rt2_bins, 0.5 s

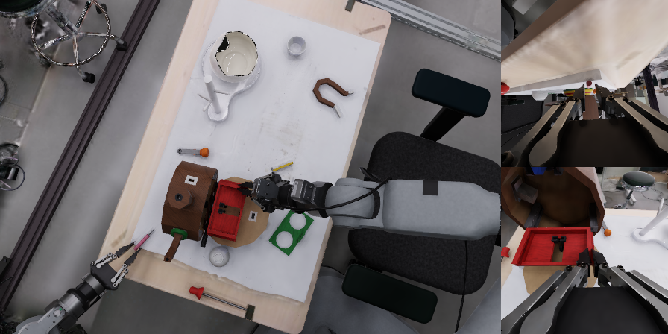R 461 -278 115, 68 31 -66, 42 -91 1, 8. L 588 21 15, -6 -88 -47, 100 -8 1, 19. Camera 399 -233 1037, 8 -11 -99, -78 -62 1

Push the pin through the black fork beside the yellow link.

0 128 128 128 128 128 128 255 128 128 127 127 129 129 255
